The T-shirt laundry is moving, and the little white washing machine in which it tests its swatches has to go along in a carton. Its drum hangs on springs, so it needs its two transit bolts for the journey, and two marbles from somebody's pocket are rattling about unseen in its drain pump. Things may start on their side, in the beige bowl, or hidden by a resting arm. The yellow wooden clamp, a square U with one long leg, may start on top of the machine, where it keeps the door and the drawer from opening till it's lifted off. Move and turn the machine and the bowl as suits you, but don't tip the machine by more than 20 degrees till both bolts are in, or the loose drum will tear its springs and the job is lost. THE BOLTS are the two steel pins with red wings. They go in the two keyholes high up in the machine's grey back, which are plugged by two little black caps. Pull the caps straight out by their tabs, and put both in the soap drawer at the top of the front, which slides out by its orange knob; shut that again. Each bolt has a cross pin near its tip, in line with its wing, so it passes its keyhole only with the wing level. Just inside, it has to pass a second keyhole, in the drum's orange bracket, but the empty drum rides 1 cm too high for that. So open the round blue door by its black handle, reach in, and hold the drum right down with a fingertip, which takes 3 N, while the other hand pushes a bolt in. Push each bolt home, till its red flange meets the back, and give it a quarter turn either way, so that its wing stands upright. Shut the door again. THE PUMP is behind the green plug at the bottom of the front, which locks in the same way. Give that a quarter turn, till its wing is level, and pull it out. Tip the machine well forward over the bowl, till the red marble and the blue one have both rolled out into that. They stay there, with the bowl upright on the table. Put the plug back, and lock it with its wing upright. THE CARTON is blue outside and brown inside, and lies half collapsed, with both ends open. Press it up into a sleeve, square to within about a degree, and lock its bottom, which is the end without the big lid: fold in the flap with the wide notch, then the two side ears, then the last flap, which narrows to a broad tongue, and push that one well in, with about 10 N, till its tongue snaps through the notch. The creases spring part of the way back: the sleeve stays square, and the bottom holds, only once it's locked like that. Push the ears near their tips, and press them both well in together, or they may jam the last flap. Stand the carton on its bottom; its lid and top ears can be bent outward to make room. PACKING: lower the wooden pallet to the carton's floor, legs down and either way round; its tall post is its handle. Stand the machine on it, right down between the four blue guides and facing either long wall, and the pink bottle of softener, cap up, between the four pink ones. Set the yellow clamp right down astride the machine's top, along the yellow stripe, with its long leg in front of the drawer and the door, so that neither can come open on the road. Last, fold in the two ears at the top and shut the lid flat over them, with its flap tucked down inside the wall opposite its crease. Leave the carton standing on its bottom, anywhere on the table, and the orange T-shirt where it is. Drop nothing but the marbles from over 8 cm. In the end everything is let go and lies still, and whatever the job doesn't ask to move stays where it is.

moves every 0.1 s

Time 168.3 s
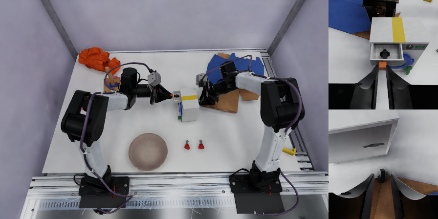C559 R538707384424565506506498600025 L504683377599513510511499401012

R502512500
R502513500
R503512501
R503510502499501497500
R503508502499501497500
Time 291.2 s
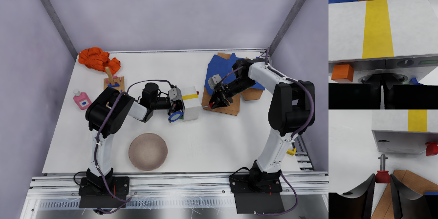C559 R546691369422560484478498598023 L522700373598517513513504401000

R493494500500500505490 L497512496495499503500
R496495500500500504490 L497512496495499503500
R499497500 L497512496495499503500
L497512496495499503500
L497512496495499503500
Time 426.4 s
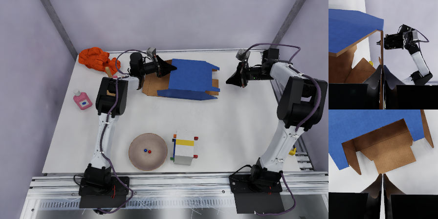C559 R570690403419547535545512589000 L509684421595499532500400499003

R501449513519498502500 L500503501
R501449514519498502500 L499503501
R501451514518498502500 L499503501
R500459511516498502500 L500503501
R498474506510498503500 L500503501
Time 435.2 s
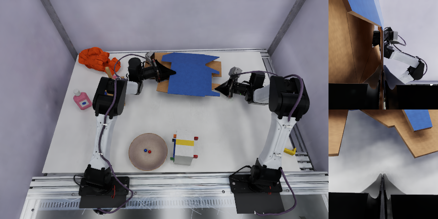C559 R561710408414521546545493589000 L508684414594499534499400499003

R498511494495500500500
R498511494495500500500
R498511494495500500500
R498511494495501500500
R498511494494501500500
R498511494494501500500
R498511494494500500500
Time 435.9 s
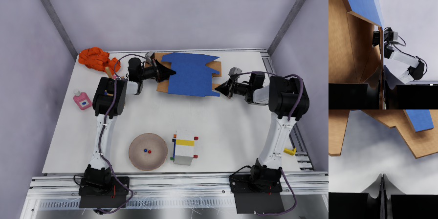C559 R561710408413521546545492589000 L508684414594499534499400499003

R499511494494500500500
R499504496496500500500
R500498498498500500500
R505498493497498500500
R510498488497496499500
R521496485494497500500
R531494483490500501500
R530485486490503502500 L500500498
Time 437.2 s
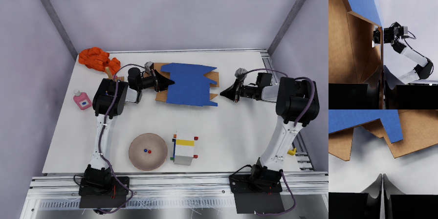C559 R566708399413528541545509589000 L506695405594502534500400504003

R509459515514501498500 L498481461511500497498
R508464514512501499500 L499477464510500497498
R508465514513500499500 L499475476510500497498
R508464514513500499500 L500479484507499498498
R508464514513500499500 L500483490505499498498
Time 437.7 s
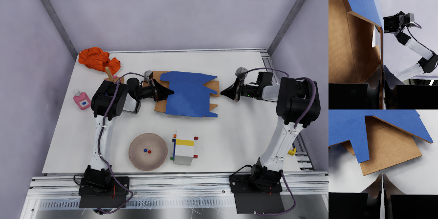C559 R567707399413528542545508589000 L506697394594501533500400503003

R506465514513500499500 L500488493504499498498
R505469512511500499500 L501490496505500498498
R502477512510500500500 L501493499506500498498
R499486510506500501500 L501499499505500498498
R497495506503499501500 L501501499504500499498
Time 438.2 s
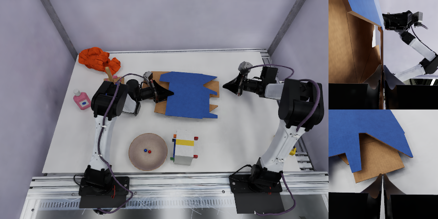C559 R568698403414524545546497589000 L505697392594500533500400501003

R493500502 L501504499
R490502501 L502505499
R488504500 L502504500502500499498
R487506499498499501500 L502504500
R485508497497499501500 L502504501
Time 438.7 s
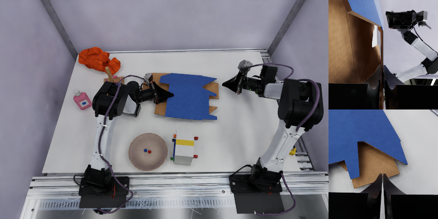C559 R567696405414523546546495589000 L505700392594500533500400501003

R487511496496499501500 L502502501
R491512496496500500500 L502501501
R494513495496500500500
R495513495496501500500
R495514495496501500500
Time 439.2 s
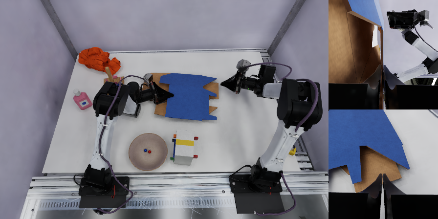C559 R565695405413522545545496589000 L505701392594499533500400500003

R495514495496501500500
R496513495496501500500
R498510497497500500500
R500508499
R501507500
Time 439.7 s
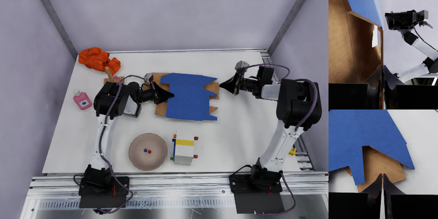C559 R564697404413523545545497589000 L506701392594499533499400499003

R500507500
R500506500
R500502500
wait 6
R494503509503501499500
R489507517507501499500
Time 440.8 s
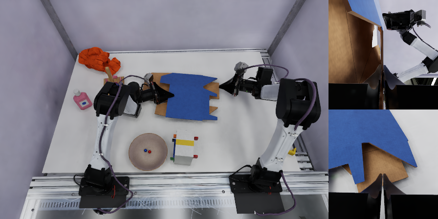C559 R563699404414523544545498589000 L506701392594499533499400499003

R487516516506501499500
R488522512503501500500
R495520508501501500500
R500517506
R501516504501501500500
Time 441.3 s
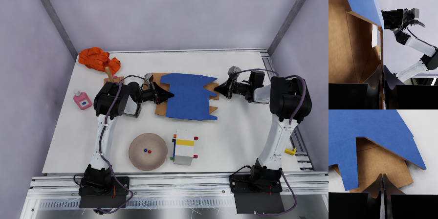C559 R559708406413524544544498590000 L506701392594499533499400499003

R501518503500501500500
R501515502
R501516501497502500500
R501515500496502500500 L500499499
R502515499495503500500 L500498499
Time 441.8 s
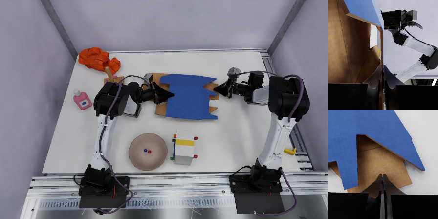C559 R559709406412521543543494590000 L506701393594499534499400499003

R502515499495503499500 L501494505495501501498
R502515499495503499500 L501489511491501502498
R502515499494503499500 L502481518491501502498
R501514498494502500500 L503474522492500502498
R501514496494502500500 L504470526493499502498
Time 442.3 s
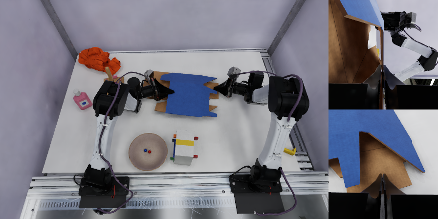C559 R559709408413521544544493590000 L506698397595500532500400501003

R500514494493502500500 L504468530494499501498
R500514493493501500500 L505472534494498501498
R499514492492501501500 L504478536493498501498
R499513491492501501500 L504487535492497501498
R499512492493501501500 L503495532492497501498
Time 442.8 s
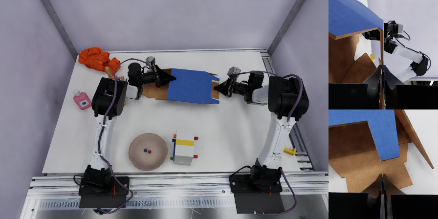C559 R560709408413521545545492589000 L508687409595499531500400499003

R499512492493500501500 L502504527492498501498
R499512492493500501500 L501507522494498501498
R499512492494500500500 L501509519495498501498
R499512492494500500500 L501510515495497501498
R499512492494500500500 L501510513496497501498
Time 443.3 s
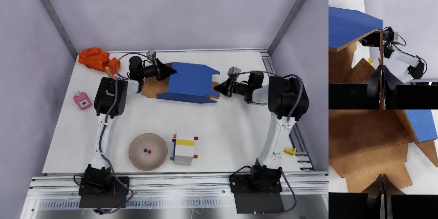C559 R560709408413521545545492589000 L509684416595498531498400499003

R499512492494500500500 L500511512497497501498
R499512492494500501500 L500510514498497501498
R499512492494500500500 L500510514498497501498
R499512492494500500500 L500510512498497501498
R499512492494500500500 L499511508498497502498
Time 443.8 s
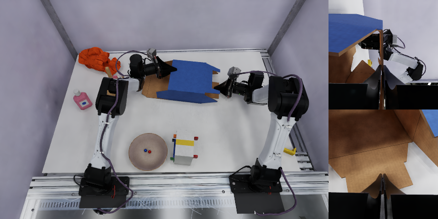C559 R560709408413521545545492589000 L510684419595497531498400499003

R499512492494500500500 L499511506498497502498
R499512492494500500500 L499512505498498502498
R499512492494500500500 L499512505498498502498
R499512492494500500500 L499511505498497502498
R499512492494500500500 L499511504498498502498
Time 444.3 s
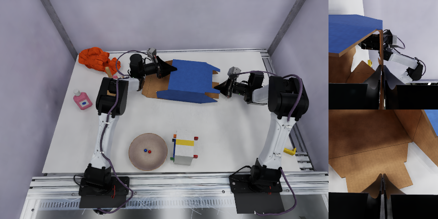C559 R560709408413521545545492589000 L510684419595497531498400499003

R499512492494500500500 L499511503498498502498
R499512492494500500500 L499511503498498502498
R499512492494500500500 L500511503498498501498
R499512492494500500500 L500511502
R499512492494500500500 L499511502
R499512492494500500500 L499510502
R499512492494500500500 L499510502
R499512492494500500500 L500510502
R499512492494500500500 L500510502
R499512492494500500500 L500510502
R499512492494500500500 L500510502
R499512492494500500500 L499510502
R499512491494500500500 L499512503
R498512489494500500500 L500514505
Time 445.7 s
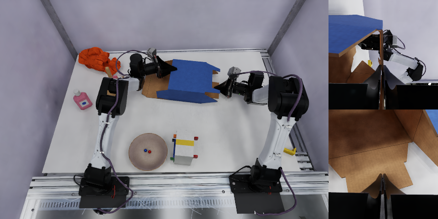C559 R560709408413521545545492589000 L510683420595497531498400499003

R498512489494500500500 L501515507498498501498
R498512489494500500500 L501516509497498502498
R498512489494500500500 L500517508496499502498
R498512490494500500500 L501516508496499502498
R498512489494500500500 L501515508497499502498
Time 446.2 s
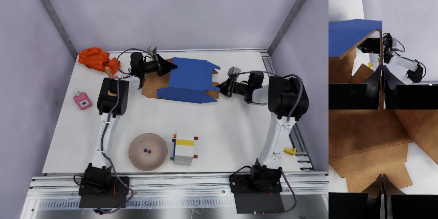C559 R560709408413521545545492589000 L510683423595497532498400497003

R499512489494500500500 L501515507497499501498
R498512489494500500500 L500515504497500501498
R498512489494500500500 L500515500497500501498
R498512489494500500500 L500515498497501502498
R498512489494500500500 L500515497497501502498
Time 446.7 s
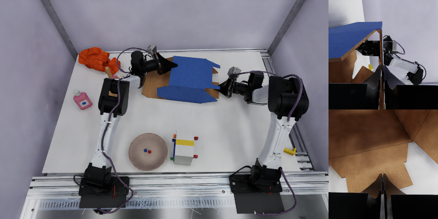C559 R560709408413521545545492589000 L510683425594497533498400497003

R498512489494500500500 L500515497497501502498
R498512489494500500500 L500515497497501502498
R498512489494500500500 L500515497497501502498
R499512489494500500500 L500515497497501502498
R498512489494500500500 L500515497497501502498
R498512489494500500500 L500515497497501502498
R498512489494500500500 L500515497497501502498
R498512489494500500500 L500515497496501502498
R498512489494500500500 L500515497497501502498
R498512490494500500500 L500515494497501502498
R498512489494500500500 L499514492497501502498
R498512489494500500500 L499514491497501502498
R498512489494500500500 L499514489496501502498
R499508492494500500500 L499514489496501502498
R499505494494500500500 L499514489496502502498
R500501497494500500500 L499514490496503502498
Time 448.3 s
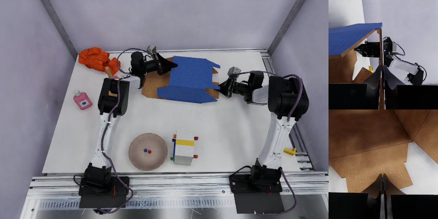C559 R560709408413521545545493589000 L510683425593496535497400496003

R500496499494500500500 L499514490496503502498
R509488500494501500500 L500514490496503502498
R518480501496503500500 L500514489496503502498
R524467500497503498500 L500514489496503502498
R527454500499503496500 L499514490496503502498
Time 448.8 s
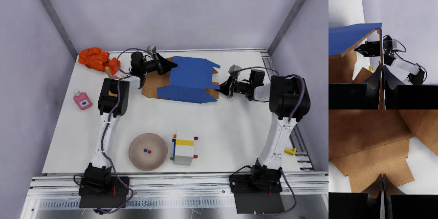C559 R562709407414526544546504589000 L510683425593496535497400496003

R524453503502502496500 L499514490496503502498
R519440507507500494500 L499514490496503502498
R513428510511498493500 L500514489496503502498
R509431512513497494500 L500514489496503502498
R509428512515497494500 L500514490496503502498
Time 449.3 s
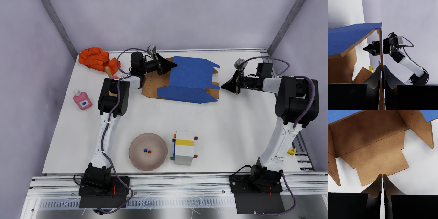C559 R567701406417535543549512586000 L510683425593496536497400496003

R508440510515497495500 L499514490496503502498
R508442508513497495500 L499514490496504502498
R509439509514498495500 L499514490496504502498
R509435511515498495500 L500514489496504502498
R509434512517498495500 L500514489496504502498
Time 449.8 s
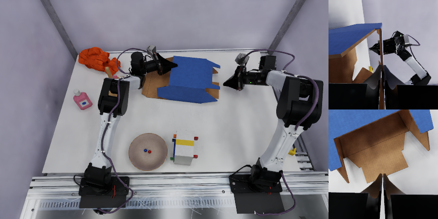C559 R568695405418541540549514586000 L510683425593496536497400496003

R508438512518498495500 L500514489496504502498
R507443511517498496500 L500514489496504502498
R507446511517498497500 L500514489496504502498
R507445512517497497500 L500514490496504502498
R507443513518497497500 L500514489496504502498
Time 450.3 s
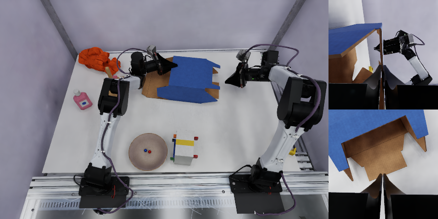C559 R569691405419544539549514586000 L510683425593496536497400496003

R507443513519497497500 L500514489496504502498
R506448511519498497500 L500514489496504502498
R505452510518498498500 L500514489496504502498
R505452511519498498500 L500514490496504502498
R505452512519498498500 L500514489496504502498
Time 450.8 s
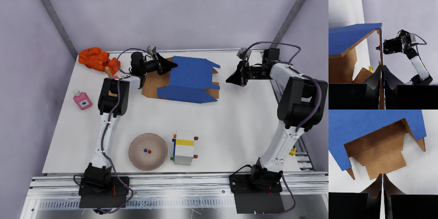C559 R570689404419545538549515586000 L510683425593496536497400496003

R505452513520498498500 L500514490496504502498
R505451514520498499500 L500514489496504502498
R504453513519498499500 L500514489496504502498
R502461511516498500500 L500514490496504502498
R498476507511498501500 L500514490496504502498
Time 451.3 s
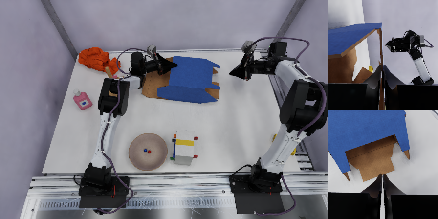C559 R572678408420541544549500587000 L510683425593496536497400496003

R496492502505498502500 L500514489496504502498
R497503500 L500514489496504502498
R498507498 L500514489496504502498
R498509497497500501500 L500514490496504502498
R499509497496500500500 L500514489496504502498
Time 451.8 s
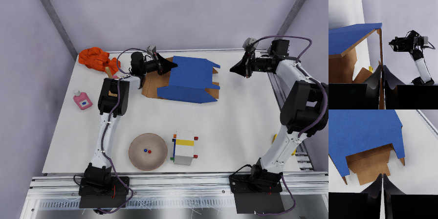C559 R571675409419538545547496588000 L510683425593496536497400496003

R499509497496500500500 L500514489496504502498
R499509497496500500500 L500514489496504502498
R499509497496500500500 L500514489496504502498
R500509497496500500500 L500514489496504502498
R500509497497500500500 L500514489496504502498
R500507498 L500514489496504502498
R500505499 L500514489496504502498
R500502500 L500514490496504502498
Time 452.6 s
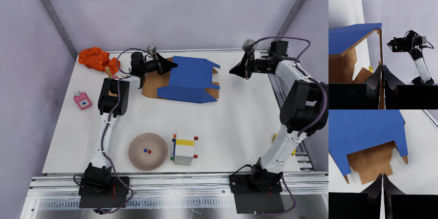C559 R571677408419539544547498588000 L510683425593496536497400496003

L500514490496504502498
L500514490496504502498
L500514489496504502498
L500513488496504502498
L499513487496504502498
L499512485496504502498
L499512484496504502498
L499512485496504502498
L500512487496504502498
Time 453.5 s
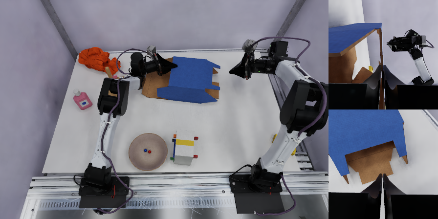C559 R571677408419539544547499588000 L510683424593496536497400496003

L500512488496504502498
L500512488496504502498
L499512488496504502498
L499512488496504502498
L500512488496504502498
L500512488496504502498
L500512488496504502498
L499512488496504502498
L499512488496504502498
L500512488496504502498
L500512488496504502498
R490495510502503502500 L500512486496504502498
R480489520505506503500 L499512485496504502498
R472484529507509505500 L499512484496504502498
R460484524506506504500 L499512486496504502498
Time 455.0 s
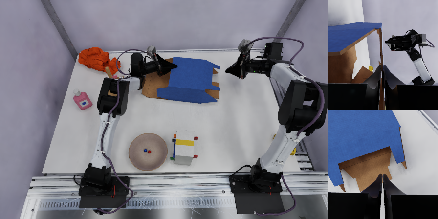C559 R566678412420537548550498586000 L510683423593496536497400496003

R457485518505504504500 L499512487496504502498
R462489510503502504500 L500512488496504502498
R466492506503500503500 L500512488496504502498
R470492505504499502500 L500512488496504502498
R481494506508499504500 L499512488496504502498
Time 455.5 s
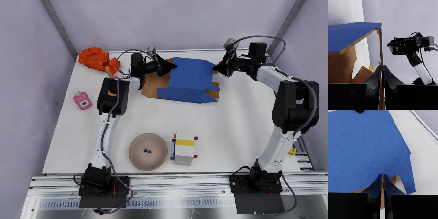C559 R551677414418533547549496587000 L510683423593496536497400496003

R491497506510498505500 L499512488496504502498
R499505507510500507500 L500512488496504502498
R500506508509500508500 L500512488496504502498
R495507506507500509500 L500512488496504502498
R490507504505500510500 L499512488495504502498
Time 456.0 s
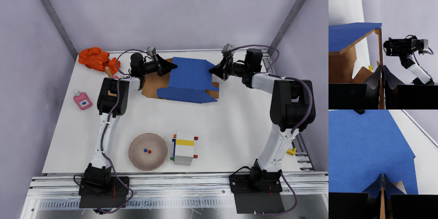C559 R549682415417524550549491587000 L510683423593496536497400496003

R484514500500499508500 L499512488496504502498
R481521496496499507500 L500512488496504502498
R483522493493499504500 L500512488496504502498
R486522491490499502500 L500512488495504502498
R494519485489497501500 L500512488496504502498
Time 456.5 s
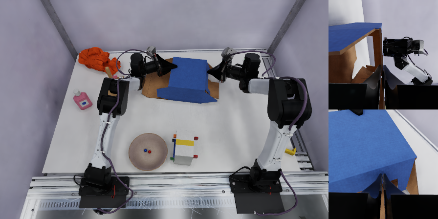C559 R548685416416518551550491586000 L510683423593496536497400496003

R500518480488494501500 L499512488496504502498
R506516481488495501500 L500512488496504502498
R510511483490496502500 L500512488496504502498
R511503489494497502500 L500512488496504502498
R512497493497498501500 L499512488496504502498
